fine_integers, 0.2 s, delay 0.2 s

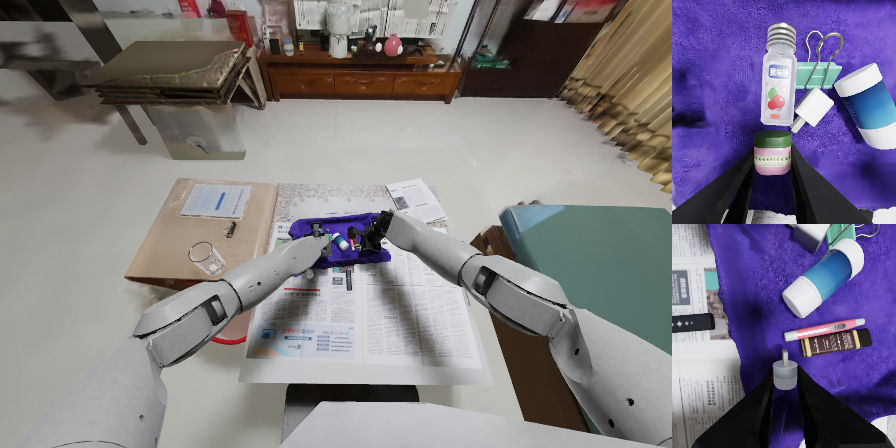R 635 -48 45, 2 35 -94, 100 -4 1, 23. L 621 138 36, 35 3 -94, 10 -99 0, 33. Base. Camera 160 63 915, 56 0 -83, 1 -100 0
63541,-4769,4499,-20754,-19914,-3771,2289,62130,13757,3618,-30720,-1570,-5521,3342,0,0,0

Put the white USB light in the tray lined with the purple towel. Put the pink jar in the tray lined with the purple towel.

63652,-4957,4403,-20765,-19924,-3699,0,61960,13708,3497,-30737,-1527,-5455,0,0,0,-6
